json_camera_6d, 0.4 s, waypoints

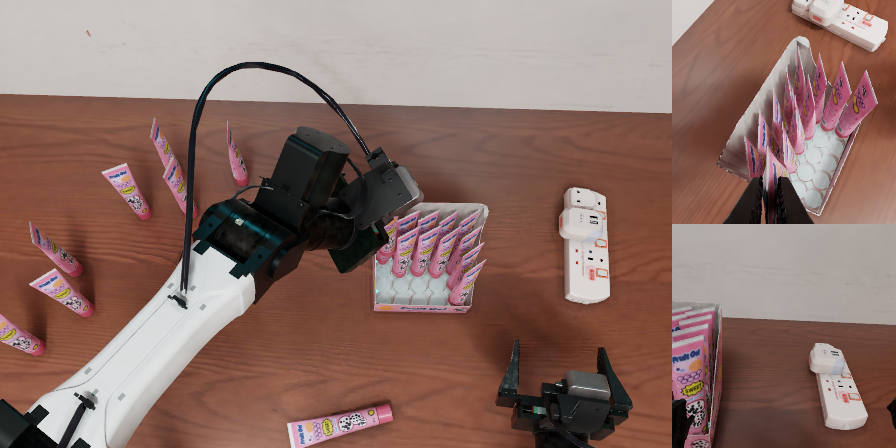R 272 161 680, 16 -86 49, 98 7 -20, 96. L 58 -7 702, 64 -4 76, 44 83 -33, 6. Camera 878, 0 -44 -90
{"right": {"position": [0.272, 0.161, 0.680], "rotation": [-0.142, -0.513, -0.847, 0.977, 0.066, -0.204], "gripper": 0.096}, "left": {"position": [0.058, -0.007, 0.702], "rotation": [0.623, -0.553, -0.553, 0.444, 0.832, -0.332], "gripper": 0.006}}

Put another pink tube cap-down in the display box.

{"right": {"position": [0.272, 0.161, 0.680], "rotation": [-0.141, -0.512, -0.847, 0.977, 0.066, -0.203], "gripper": 0.096}, "left": {"position": [0.061, -0.004, 0.719], "rotation": [0.631, -0.556, -0.541, 0.443, 0.831, -0.338], "gripper": 0.000}}
